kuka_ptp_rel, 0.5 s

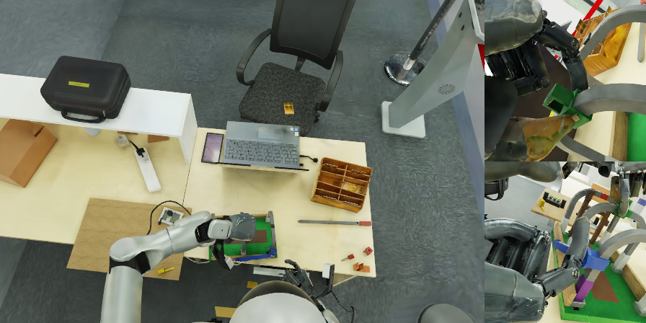R joints 9 -17 33 -103 -57 -7 -7, 270 -115 167, 45 76 47, 76 -4 -65, 36, tips 26 106 127, 18 148 136, 2 107 74, -19 110 78, -39 109 74. L joints -69 18 -82 -84 -73 -14 -29, 392 44 150, 48 4 -88, -8 100 0, 17, tips 56 -117 111, 57 -142 128, 28 -105 68, 7 -114 72, -12 -119 68. Camera 74 43 1320, 46 1 -89, 5 -100 1

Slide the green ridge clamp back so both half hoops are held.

R: GRIP(39.7)
L: PTP_REL {A1 0.06, A2 -0.26, A3 -0.08, A4 0.03, A5 0.02, A6 0.44, A7 -0.23}
L: GRIP(0.0)
